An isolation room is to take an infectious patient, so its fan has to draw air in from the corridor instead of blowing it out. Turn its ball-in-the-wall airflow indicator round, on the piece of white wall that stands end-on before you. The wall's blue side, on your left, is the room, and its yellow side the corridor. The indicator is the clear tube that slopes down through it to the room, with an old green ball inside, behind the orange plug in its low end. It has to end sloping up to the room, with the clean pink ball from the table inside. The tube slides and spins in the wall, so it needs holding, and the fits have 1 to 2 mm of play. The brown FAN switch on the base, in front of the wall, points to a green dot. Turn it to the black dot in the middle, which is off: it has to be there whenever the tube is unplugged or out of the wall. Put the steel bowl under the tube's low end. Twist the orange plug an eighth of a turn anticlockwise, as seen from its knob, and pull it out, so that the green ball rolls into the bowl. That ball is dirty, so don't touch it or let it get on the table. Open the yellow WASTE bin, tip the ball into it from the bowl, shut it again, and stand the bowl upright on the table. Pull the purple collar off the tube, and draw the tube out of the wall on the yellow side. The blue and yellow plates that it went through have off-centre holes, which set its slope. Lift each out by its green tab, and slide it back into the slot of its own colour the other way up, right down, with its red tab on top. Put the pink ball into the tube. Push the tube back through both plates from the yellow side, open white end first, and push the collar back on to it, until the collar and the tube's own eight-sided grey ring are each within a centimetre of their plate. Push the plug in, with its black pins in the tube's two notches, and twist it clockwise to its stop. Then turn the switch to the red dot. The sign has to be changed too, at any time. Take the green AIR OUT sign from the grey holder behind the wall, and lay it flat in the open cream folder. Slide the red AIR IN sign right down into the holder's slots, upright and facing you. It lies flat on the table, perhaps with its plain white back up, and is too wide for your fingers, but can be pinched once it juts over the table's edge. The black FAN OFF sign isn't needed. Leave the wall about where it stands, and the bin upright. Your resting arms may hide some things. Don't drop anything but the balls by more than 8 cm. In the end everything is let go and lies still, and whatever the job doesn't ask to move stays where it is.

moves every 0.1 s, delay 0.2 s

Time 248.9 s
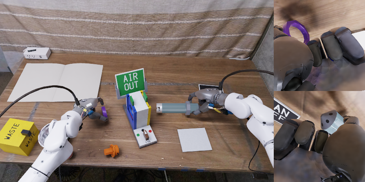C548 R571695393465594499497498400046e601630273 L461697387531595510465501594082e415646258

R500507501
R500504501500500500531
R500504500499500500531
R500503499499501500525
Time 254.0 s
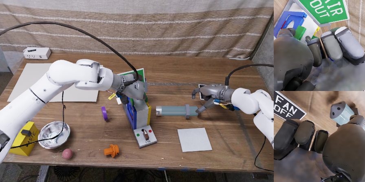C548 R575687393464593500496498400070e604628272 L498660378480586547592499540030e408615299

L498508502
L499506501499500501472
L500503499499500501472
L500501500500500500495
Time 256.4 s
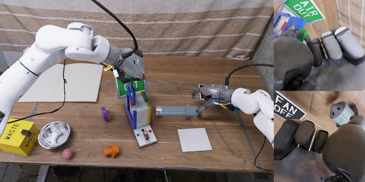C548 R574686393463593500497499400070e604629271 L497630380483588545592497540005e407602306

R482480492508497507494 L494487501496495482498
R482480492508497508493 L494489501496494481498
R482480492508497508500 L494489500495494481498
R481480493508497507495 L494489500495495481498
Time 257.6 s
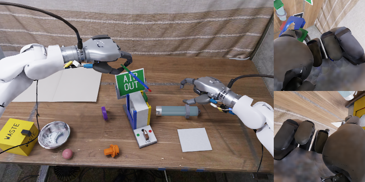C548 R551659386435573522505533406049e604633259 L491618380544584532558446561005e395618284

R480478494508497509500 L495514499494495481498
R480477494508497509500 L495516500495495481498
R480479494508497508500 L494517500495494481498
R479478494508497508493 L494517500494494482498
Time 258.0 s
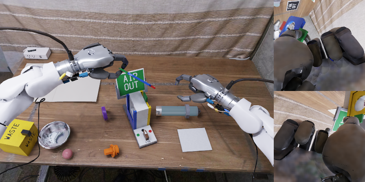C548 R544650384426562526505543410044e602635257 L489622380563572530539438568005e397626276

R479478494508496508493 L495517500494495482498
R486487496504497505500 L497510500497497488498
R488489497504498504500 L497509500497497490498
R488486497505499505500 L497506501497497488498
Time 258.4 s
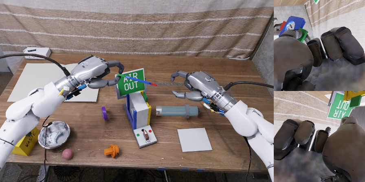C548 R537642382419552528504553415036e599638257 L487628380576558530520436574005e401634269

R486486496505498505500 L497509501497497488498
R491492497503499503500 L499506500498498493498
R493494498502499503493 L499504500498498495498
R493493499502499503493 L499502500499498494498
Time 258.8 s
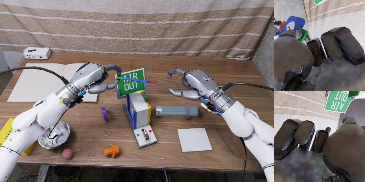C548 R533638381416546529503557418034e598639257 L486631380581550531509437577005e403637266

R492493499502499503500 L499502501499498493498
R493493499503499502500 L499503501499499494498
R493493498503499502500 L499503501499499495498
R494493499502499502500 L500503500499499495498
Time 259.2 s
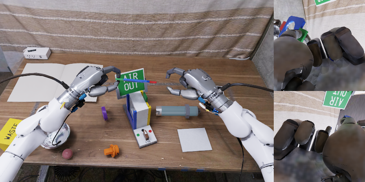C548 R531636380415543530502560420029e597639257 L485632380584544532503437578005e405639265

R494494499502499502500 L500503500498499495498
R495495499 L501501500499499496498
R497498500
hold
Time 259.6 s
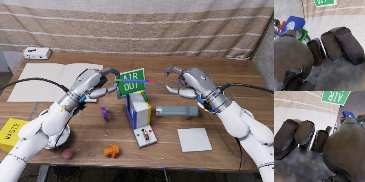C548 R530634380413540530502562421029e596640258 L485634380586540533499438579005e406640264

hold
hold
R488500500500500502500
R479500501501499503500
R481500500
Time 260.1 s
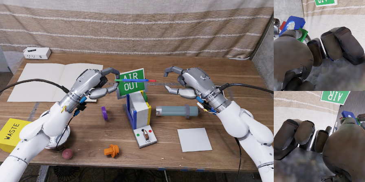C548 R527634380413539530501562421029e595640258 L485633380586539533498438578005e407640264

R485499500
R487499501
R485498500
R490499500
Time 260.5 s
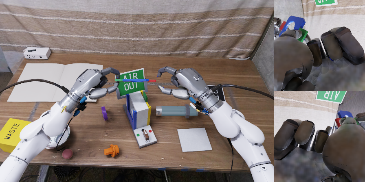C548 R522634380412538529501562422029e593642258 L485633380586539533498438578005e407640264

R492499500
R492499500
R491499499
R491499499
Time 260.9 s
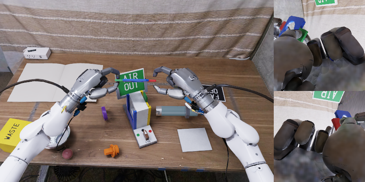C548 R518634380412538529501562422029e591643259 L485633380586539533498438578005e407640264

R491499500
R493500500
R496500500500500501472
R499499500500500501472
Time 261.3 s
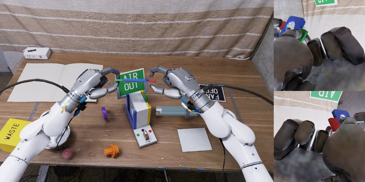C548 R515634380412537529501562422018e590643259 L485633380586539533498438578005e407640264

R500499500500500500495
hold
hold
hold
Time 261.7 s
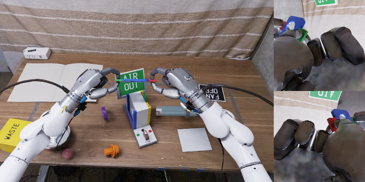C548 R515634380412537529500562422005e590643259 L485633380586539533498438578007e407640264

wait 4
L500500500500500500526
L500500500500500500526
L500500500500500500517
hold
hold
hold
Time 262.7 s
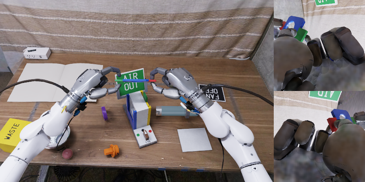C548 R515634380412537529500562422005e590643259 L485633380586539533498438578025e406640264

hold
L485500500
L470500499
R497500500504496495499 L459500501
R494499500508493489499 L459501501
R497498502506495491499 L475501501
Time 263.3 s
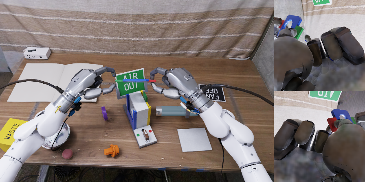C548 R514634379412539528503563423005e590643260 L477633379586539533498438578025e404638264

R498495503506495492499 L475500501
R495498501508493489499 L469499500
R494496502510491486499 L474500502
R494494503510491486499 L489500502
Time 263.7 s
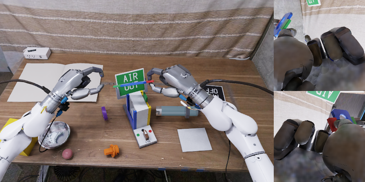C548 R512634379417550524523570432005e594638268 L464633379586539533498438579025e400635264

R494494503510491486499
R494494503510491486499
R494494503510491486499
R494493503511491486499
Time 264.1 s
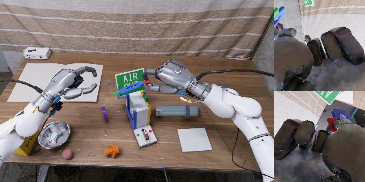C548 R509634378424561521542571444005e596632277 L463633379586539533498438578025e398634264

R493493503511491486499
R493492503510491486499
R493492502510491486499
R493492502510490487499
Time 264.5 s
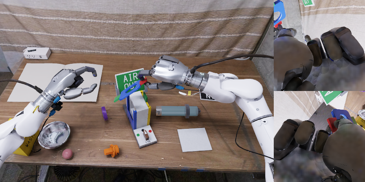C548 R506634378436574521565567463005e597624287 L463633379586539533498438578025e398634264

R493492502510490487499
R492492503511491486499
R492491503511491486499e504471521
R491491501510490487499e505469521
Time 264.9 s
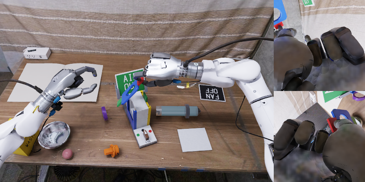C548 R505633378447581524579558478005e597617295 L463633379586539533498438578025e398634264

R493494502511491486499
R493494502511491485499
R491493500510490486499
R488491500510490487499e497469519
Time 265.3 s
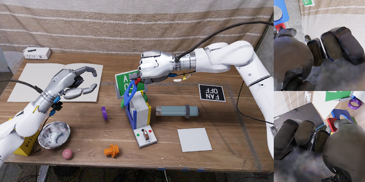C548 R502633378460587529590543496005e597607302 L463633379586539533498438578025e398634264

R488491500511490487499e498467518
R492493501511490485499
R493493502511490485499
R488492500510490487499
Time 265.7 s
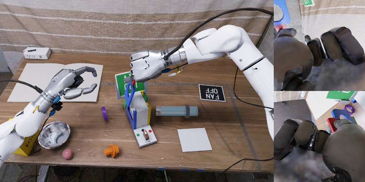C548 R499632378473589537596524513005e594597309 L463633379586539533498438578025e398634264

R487492498510490487499e492468514
R488494498510490486499e492465513
R494494501507493491499
R497494503504497497499
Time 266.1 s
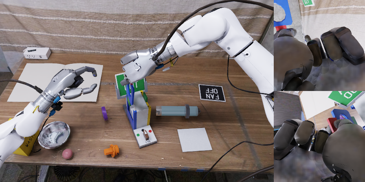C548 R496631377484588545596504527005e591588314 L463633379586539533498438578025e398634264

R498497501
hold
hold
hold
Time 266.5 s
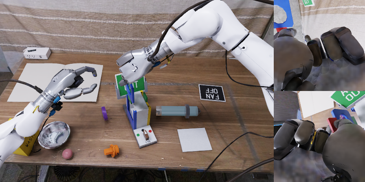C548 R495629378485587547595500530005e590584315 L463633379586539533498438578025e398634264

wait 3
R501507501500501500499
R502513501499501501499
R503518499
R503519499499501501499
R503515499e507498496
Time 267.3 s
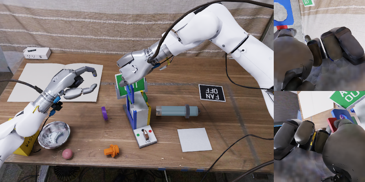C548 R496634378484587547596501529005e592585314 L463633379586539533498438578025e398634264

R503512499e507494497
R506508502
R506507502
R503508501
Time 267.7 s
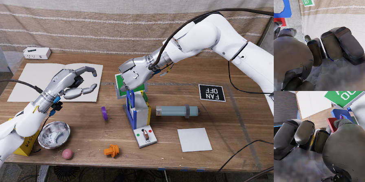C548 R497638378484587547596502528005e593586313 L463633379586539533498438578025e398634264

R501509500
R500510499
R500509499
R500509499
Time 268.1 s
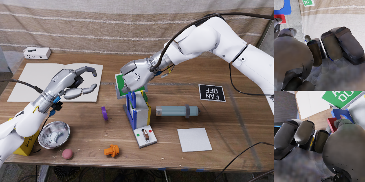C548 R497641379484587547596502528005e594587313 L463633379586539533498438578025e398634264

R500509499
R500507499
R500504499
hold
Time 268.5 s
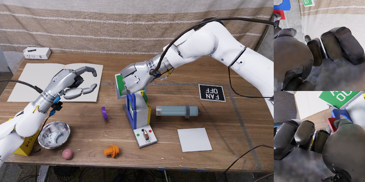C548 R497644379484587547596502528005e594588312 L463633379586539533498438578025e398634264

hold
hold
R501510499
R502520498
R502527498
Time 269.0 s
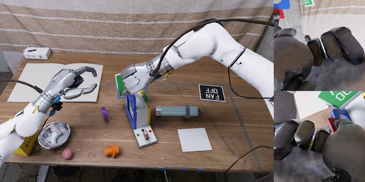C548 R497646379484587547596502529005e594590312 L463633379586539533498438578025e398634264

R501529498
R501518498
R501516498
R501516499
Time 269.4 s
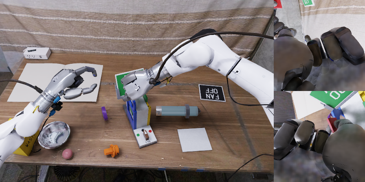C548 R497654379484587548596502529005e594593311 L463633379586539533498438578025e398634264

R501518499
R500512499
R500509499
R499509499
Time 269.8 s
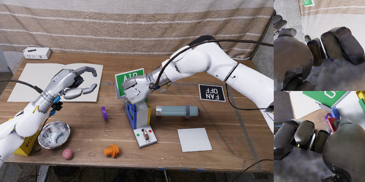C548 R497658379484587547596502528005e594595310 L463633379586539533498438578025e398634264

R499510499
R499510500
R499510500
R499509500
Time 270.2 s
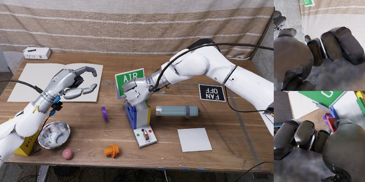C548 R497661379484587547596502528005e594596310 L463633379586539533498438578025e398634264

R499506500
R499503500500500500527
R499501500500500500527
R499501500500500500517
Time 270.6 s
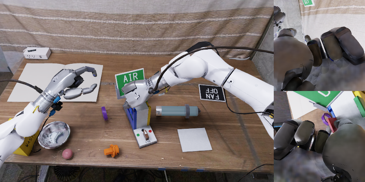C548 R497664379484587547596502528016e593597310 L463633379586539533498438578025e398634264

hold
hold
hold
hold
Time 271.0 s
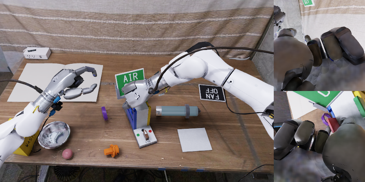C548 R497664379484587547596502528026e594596310 L463633379586539533498438578025e398634264

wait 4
R502485491
R505469483
R523462494
R541465511502499498500
R540490518502501498500
R526507516
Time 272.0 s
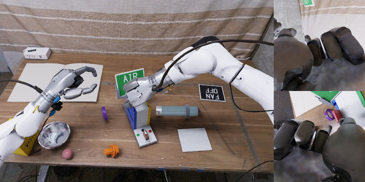C548 R505653377484587547595501530026e599593308 L463633379586539533498438578025e398634264

R516519509500500499500
R512517505
R506514505
R501512505
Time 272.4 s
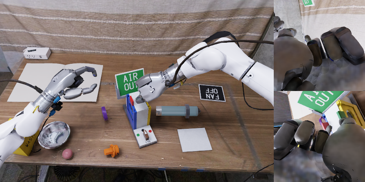C548 R512658381485586548595500530026e600592307 L463633379586539533498438578025e398634264

R499510504
R498508503
R498507503
R498507502
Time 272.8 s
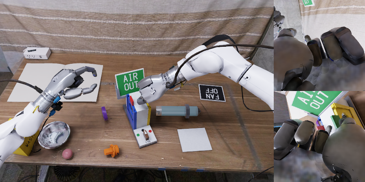C548 R512661383486586548596500529026e599593307 L463633379586539533498438578025e398634264

R498507502
R499506502
R499503501500500500473
R499501500500500500473
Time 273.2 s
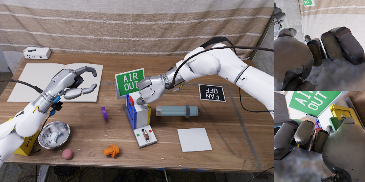C548 R511664384486587548596500529017e598594308 L463633379586539533498438578025e398634264

R499500500500500500494
hold
hold
hold
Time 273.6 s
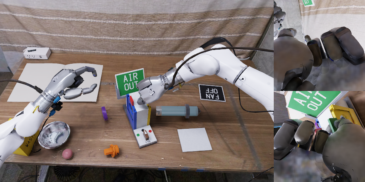C548 R511664384486586548596500529005e598593308 L463633379586539533498438578025e398634264

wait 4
R499488501
R497476502
R497465503
R498459503
R498456504
R498456505
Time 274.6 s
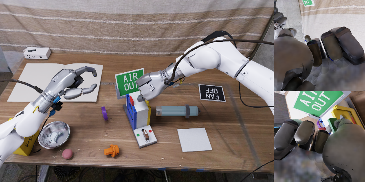C548 R511654384487587547596499529005e598589310 L463633379586539533498438578025e398634264

R499457504
R499459504
R499457504
R499457503500501502499
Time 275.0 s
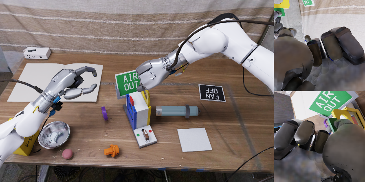C548 R511641384486587547596499529005e598584311 L463633379586539533498438578025e398634264

R501461503496504508499e504481499
R503466503492507513499e507487496
R509474506491509513499
R510478506490510514499
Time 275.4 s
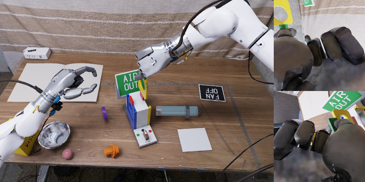C548 R509626384479588542596511526005e598579311 L463633379586539533498438578025e398634264

R508483504490510515499
R509489504489510514499
R509498503489509514499
R508502503489509514499
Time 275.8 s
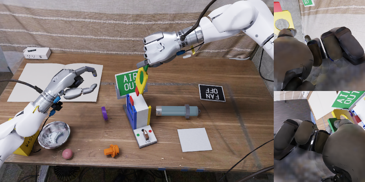C548 R510619384466588532594533511005e601580309 L463633379586539533498438578025e398634264

R509508502489510514499
R509511502489510515499
R510514502489509515499
R510515502489509514499
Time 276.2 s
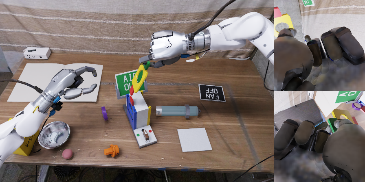C548 R511619384451584524585552494005e604586306 L463633379586539533498438578025e398634264

R508514501488509514499
R508514501488509514499
R509515501489509514499
R509515501489510514499
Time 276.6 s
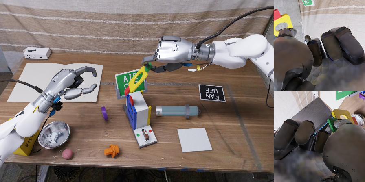C548 R512622385436575517572566476005e606594301 L463633379586539533498438578025e398634264

R508514501488509514499
R507515499488509514499
R507514500489509514499
R508516499489509514499
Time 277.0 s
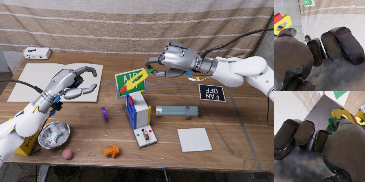C548 R514625385424563514553573457005e608601296 L463633379586539533498438578025e398634264

R507515498489508514499
R506515498488508514499
R505515498488508514499 L509496502500499504500
R505515498489508514499 L518493503499498507500
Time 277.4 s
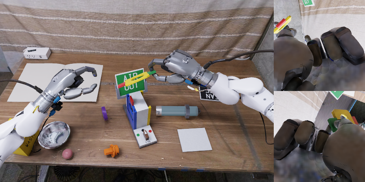C548 R516629386413547515529574439005e609608290 L463633380585540533498438579025e398634264

R504512497493505508499 L514493500500499505500
R503510497494505507499 L512494499500499504500
R504506499493505509499 L512496502500498505500
R504508499493505508499 L514494501500499505500
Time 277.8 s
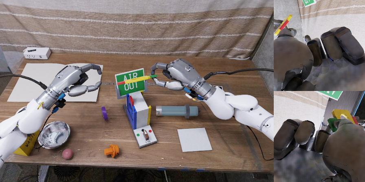C548 R516633385409537518515570430005e610612286 L468631381582546535501439579025e398634262

R503506499496503504499 L509496500
R502504498497503504499 L507497500500499502500
R504502500497503505499 L507498501500499502500
R503504500496503505499 L508497501500499503500
